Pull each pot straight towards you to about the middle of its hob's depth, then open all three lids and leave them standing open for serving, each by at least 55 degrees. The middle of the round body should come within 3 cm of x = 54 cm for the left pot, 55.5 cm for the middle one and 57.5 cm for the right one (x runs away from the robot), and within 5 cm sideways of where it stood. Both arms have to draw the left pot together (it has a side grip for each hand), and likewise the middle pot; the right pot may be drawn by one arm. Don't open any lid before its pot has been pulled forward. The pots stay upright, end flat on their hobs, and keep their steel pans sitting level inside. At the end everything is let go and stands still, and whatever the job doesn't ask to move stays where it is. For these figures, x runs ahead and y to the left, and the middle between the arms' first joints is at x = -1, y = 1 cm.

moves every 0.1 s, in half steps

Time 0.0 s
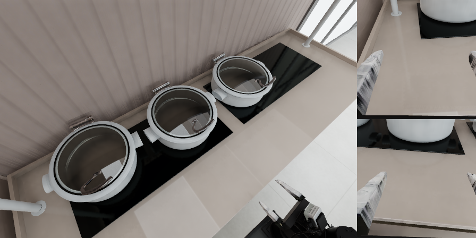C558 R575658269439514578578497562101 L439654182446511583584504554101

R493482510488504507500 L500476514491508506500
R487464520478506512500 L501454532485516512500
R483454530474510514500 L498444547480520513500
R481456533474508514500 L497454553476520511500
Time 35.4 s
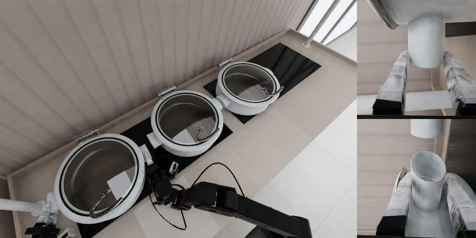C558 R460675311457502590500600498041 L377675263493508599500600492042

R494502494498496499532 L498502499498500499531
R499500497501500498526 L498500499500500500526
R508490517502504504507 L498486503504500505507
R506488516 L498486503
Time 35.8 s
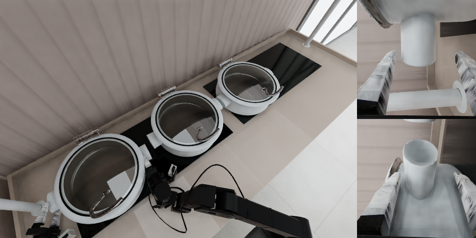C558 R459677307454504589502600497068 L377677262493509599502600491070

R506492513 L498490503
R505494508 L501492503
R515490481495502497500 L502488475493500500500
R525486454487502494500 L504482450482500498500
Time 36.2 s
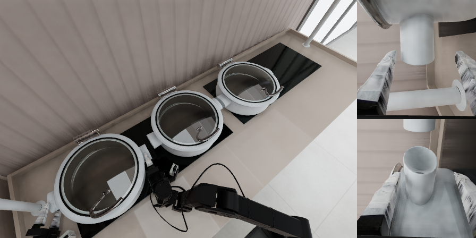C558 R461677308457506590503600494068 L377678260494513599501599487070

R528478435486498493500 L502468432479498499500
R528476428486496493500 L500454431481498500500
R539482437488498485500 L514454435483494493500
R544482443491496480500 L528456439485490490500
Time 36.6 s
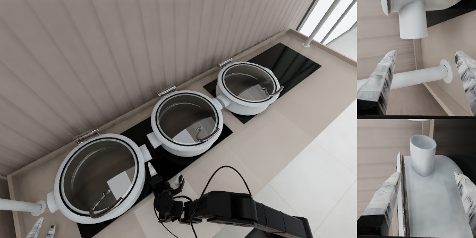C558 R468673295457518588510598485068 L379674248493529596507596472070

R553480456495494475507 L544462450488488485505
R561482466497492467507 L553466458491484480505
R564484479501490465508 L564472468495482475507
R564486487505488463505 L571476472498482475505
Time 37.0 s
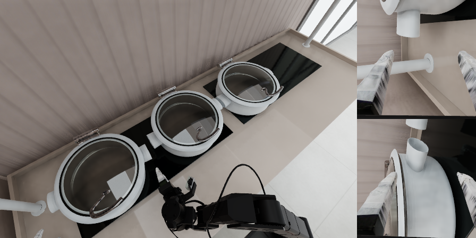C558 R479670290457528586532594486077 L388671239486537592527591468077

R567490493507488464508 L577478481499484476506
R566492498507488464506 L576480483500482474500
R569492504509488465507 L578480487502484475506
R571490508510490466500 L580480490504484476500
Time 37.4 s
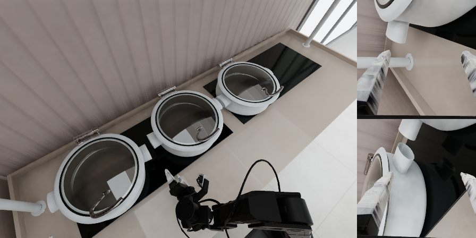C558 R489668289457533584553584494085 L399670236481541589547584472084

R573492517510492471505 L581480493506484476505
R573492519509494472500 L583482497506488476500
R573492524509496475500 L584484503508490477505
R570492524511496476500 L584482507508490477500
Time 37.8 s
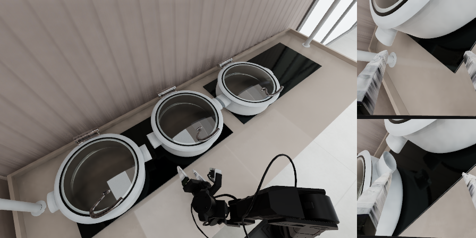C558 R505666293460536585571570504090 L414668234475542587567573484090

R571494527510496478505 L585484513511490476500
R571494530509498479505 L586484515513492477500
R570492532510500480500 L588488519513496477500
R569494530509500482500 L586488523513498477500
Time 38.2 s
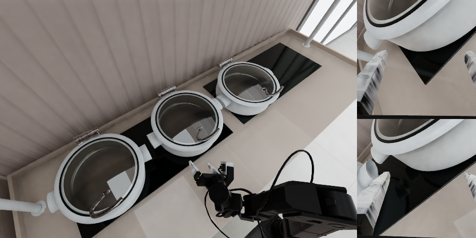C558 R517665299464535586581558511094 L427665237473539588579561498091

R569496530509500482500 L585488524513498477506
R570494532510500480500 L585490524513498477506
R564494530509500482500 L580492524511500479505
R556494524507500486500 L571496520509502482500
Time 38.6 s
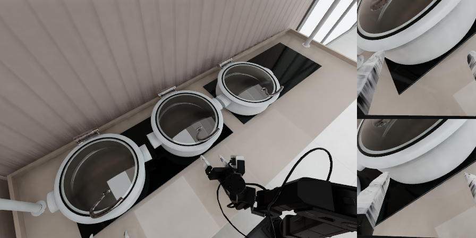C558 R529663305467534588588546515094 L440663241473535590588548508098

R546496521505502489500 L557500516507500486500
R528498511503502495500 L537502510503502492500
R523498508503500495506 L532502509502502494500
R522500507503498492506 L526500508503498492500
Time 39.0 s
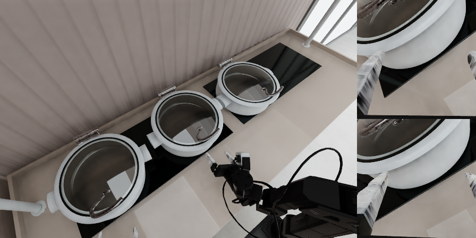C558 R535663307469533589590541517098 L446662243474533591590542511098

R523498508502500494500 L528500509503500492500
R519498508502500497500 L523500508503502492500
R519498508502500497500 L522500507503500495500
R517500507502502494500 L520500506503498495500
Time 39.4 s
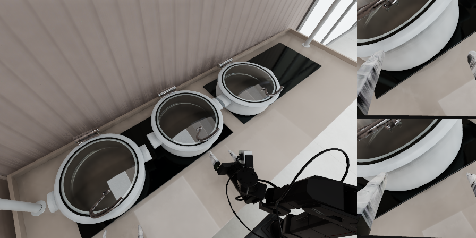C558 R538663309469533589591538517099 L449662244474532591592538513098

R518498505 L522502507502500494500
R516498505502500497500 L520500506502500494500
R512500503 L512502503
R507502500 L507502500
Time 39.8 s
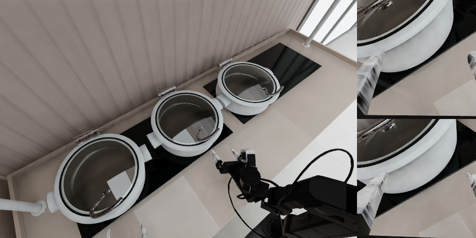C558 R540662310471532590592536517099 L452661245475532591593535514098

L503504499
hold
hold
R497502519503500499500 L497504522504502501500
R490502541509500501500 L490506544508500503500
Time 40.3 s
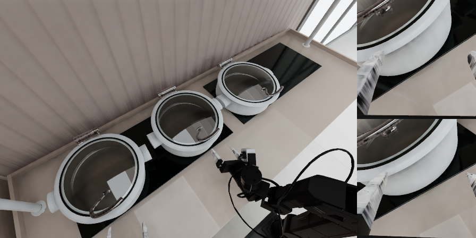C558 R540661312470530591591536519099 L452661247476529593593534514098

R488506554511502502500 L483516556507498504500
R488512554508502503500 L481524559505498503500
R490508548508502503500 L482526550503498502500
R490508541506500502500 L483524541502498504500
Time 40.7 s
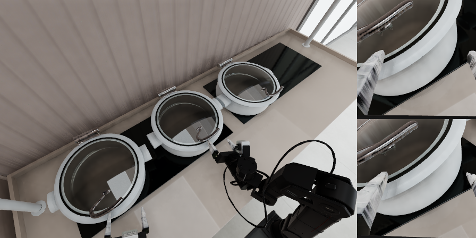C558 R537662322469523592591537521099 L450662257475522594592535516098

R489508536506500502500 L486520536502498504500
R490508534506502502500 L487516535503500502500
R492488523505502503500 L490484527508500503500
R494468513506502506500 L489454517512498503500
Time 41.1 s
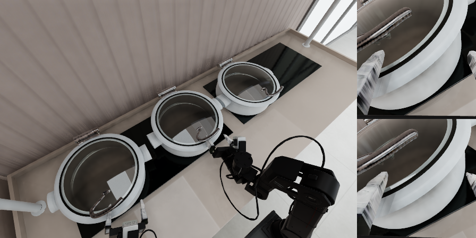C558 R536662327470520593590537521099 L448662263475519595592536517098

R493454507506502516500 L488430511521498509500
R491452506506502523500 L487418508523498515500
R484448506507504533500 L481410511523500527500
R479432510508506546500 L475394512526500536500
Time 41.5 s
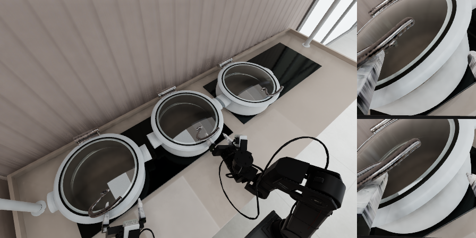C558 R535660327469519593587544520099 L447659263474516595588545516098

R473422511505504551500 L471386512523500539500
R472420510502504549500 L466386511518498538500
R468420508495500547487 L460382510515494539488
R465420506493498548487 L455380507514490538489
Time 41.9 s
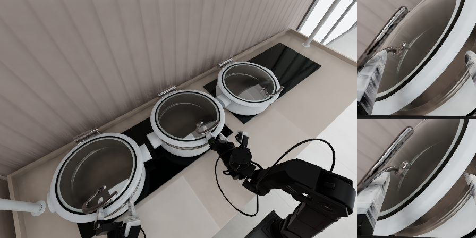C558 R529651329467516593570570513090 L442650265472513595571570511089

R465414506494496546481 L456376505511488538483
R464410508494494546488 L456372505509488537488
R467406507492494545483 L458366506511488534484
R468404508492494542488 L461364505512488532489
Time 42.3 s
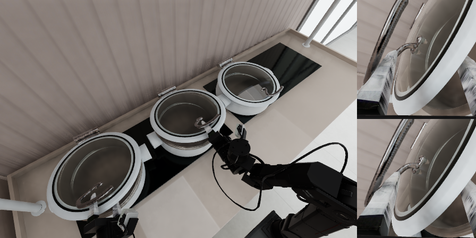C558 R522643329459519589551586505067 L435642266464517592551586504066

R471402512494494539487 L462362506514490530488
R472400513496496538492 L464360508515490529493
R480396516499496535494 L471354512519494526495
R488394518500496533500 L478350512520498525500
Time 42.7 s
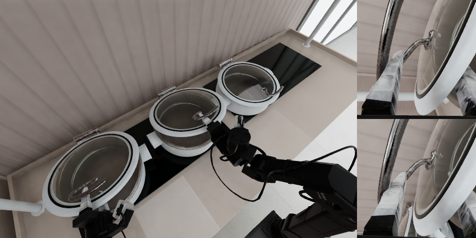C558 R518634331454520586536593498054 L431633268459518589535593497053

R495384523503498535500 L484342513523502527500
R498376525505498539500 L488332514527504532500
R505400518509500530500 L491356506530502520500
R506400520512502529500 L490356505534502517500
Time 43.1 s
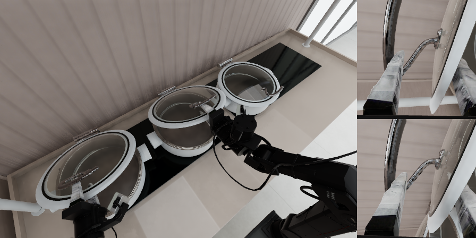C558 R516622335448516584522597495052 L429622272458515590520598493051

R499396523510500533500 L487346508534502525500
R494382532515498536500 L485330516539504528500
R500404522515500524500 L488352507540502516500
R499404521515500524500 L488350504541502517500
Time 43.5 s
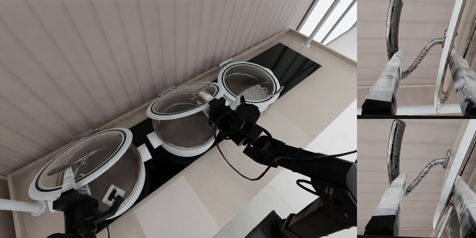C558 R513612340445509583508600495053 L426612277460507591506600495054

R493396529517498525500 L483340508543504518500
R497408522517500521500 L487354501542502513495
R497410522518500519500 L484350502543502514495
R489404531522496521500 L478340507547504516495
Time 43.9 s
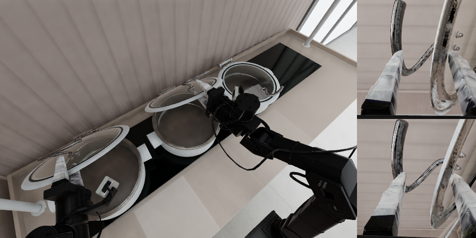C558 R511605344443503582503600499054 L424605281462501593501600499054

R495414526520498518500 L487352498544502512500
R495416526520498518500 L482350498544502512500
R487410535521496519500 L478340505548504515500
R494422527521500516500 L485352497546502513507
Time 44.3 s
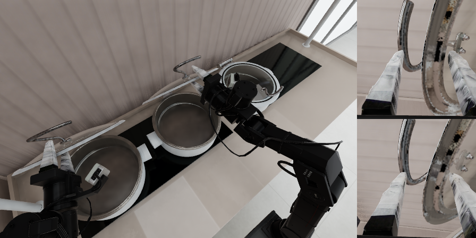C558 R506596352440492579496600507054 L419596288466491594498600508053

R491424528521500516500 L482352495548502515500
R487424535521498519500 L479350499550504516500
R483422541523496520500 L479348503551504517500
R485430538521496519500 L478354500550502516500
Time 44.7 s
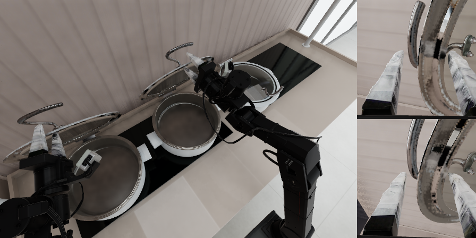C558 R501589360438481577489598515054 L415589296469481593494598518053

R486434536522498517500 L479360499550504516500
R500458514514500512500 L492398483537502512500
R514478493507500507500 L503434466525500509500
R521490483 L510452459516500505500
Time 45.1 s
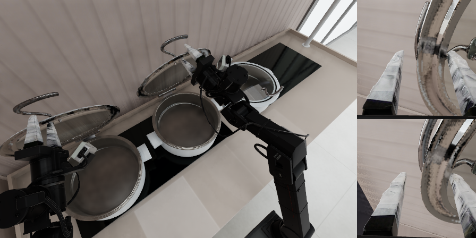C558 R500584362439473574483596522054 L413585299472471591492596528052

R516502487500500500500 L508466462508500503500
R507518493 L504494476500500500500
R502514497 L501508491497500498514
R502512497497500498500 L498520499494500498500
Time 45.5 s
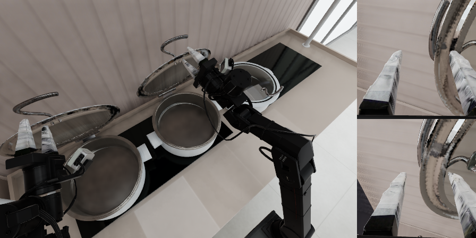C558 R502586361439474575484597521054 L414582295472469591491595529060

R504504493 L498520499494500498493
R506504494 L498522499494500498487
R503504495 L499516497496500499493
R502508497497500501500 L499512497
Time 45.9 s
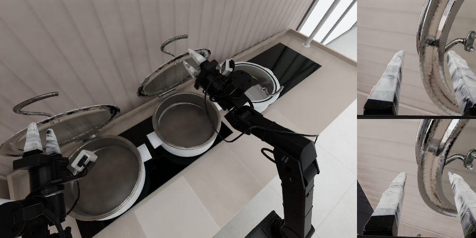C558 R503587360439474575485597520054 L414586295472473592493596526051

R502506497 L499512497496500499500
R503504495498500499500 L501514498
R502502497 L499508497
hold
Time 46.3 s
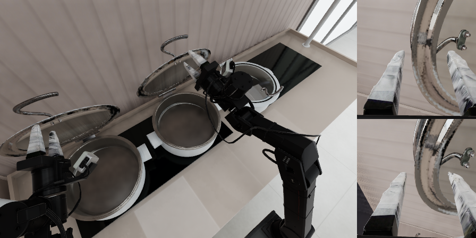C558 R503588359438475575485597519054 L414589295472475593493597524051

hold
hold
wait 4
R515516481495500497500 L501508491497500498500
R531532463492500495500 L502516482494500498500
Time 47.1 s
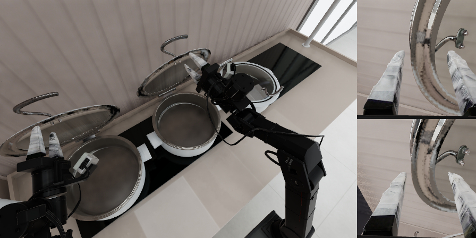C558 R505590357438478575487598517054 L414590294472477593493597522051

R546538466489500495500 L503518473494500498500
R553542477487500498500 L503514471497498498500
R559548491486502500500 L505512470497498498500
R558548495487502501500 L505512470497500498500
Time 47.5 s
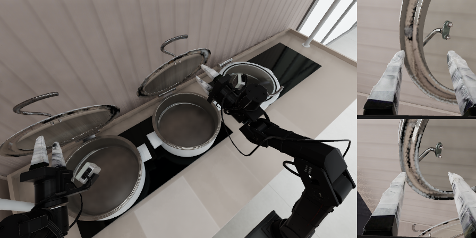C558 R513597353438484577487599510054 L415594290471480594494598519051

R560544499487502501500 L504512472497500498500
R560544499487502501500 L503512471495498497500
R562544500486504503506 L504514472495498497500
R561544502486504503506 L504512472497500498500
